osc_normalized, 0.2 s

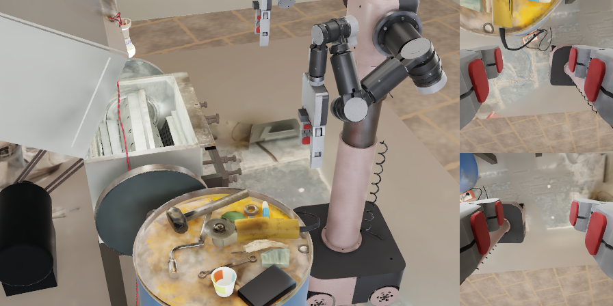R 344 -419 246, 2 2 -100, -3 -100 -2, 106. L 334 428 253, -2 1 -100, -1 -100 -1, 106. Base. Head 0 39. Camera 783 1836 1378, -10 -78 -61, -99 13 0

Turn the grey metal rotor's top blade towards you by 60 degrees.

[0.000, 0.000, 0.000, 0.000, 0.000, 0.000, -1.00, 0.000, 0.000, 0.000, 0.000, 0.000, 0.000, -1.00, 0.060, -0.011, -0.010, 0.000, 0.000]
